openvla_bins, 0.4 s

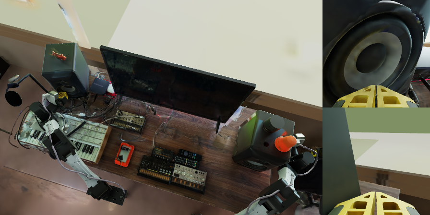R 689 139 1172, -5 -88 47, 100 -1 7, 0. L -583 -80 1268, 46 -77 45, 89 41 -21, 0. Camera 1258, 2 -40 -92

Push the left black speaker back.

113 120 124 132 124 113 0 123 146 122 128 127 128 109
